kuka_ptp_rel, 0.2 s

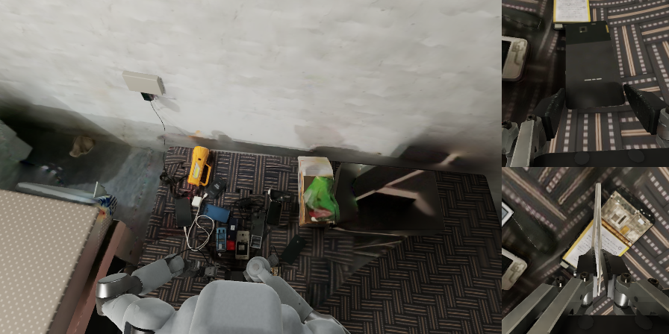R joints -61 71 -20 93 91 9 82, 265 -99 47, 9 -16 -98, -73 -68 4, 10. L joints 45 -50 47 -59 -20 -25 35, 219 93 -3, -3 -77 -63, -99 -6 11, 63. Camera 53 -10 1587, 44 2 -90, 10 -100 2

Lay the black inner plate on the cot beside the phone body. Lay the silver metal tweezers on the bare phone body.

R: PTP_REL {A1 -0.62, A2 0.26, A3 0.21, A4 -1.00, A5 -0.14, A6 0.66, A7 -1.07}
R: GRIP(3.8)
L: PTP_REL {A1 0.04, A2 -1.11, A3 0.12, A4 2.13, A5 0.11, A6 -1.06, A7 0.09}
L: GRIP(57.1)
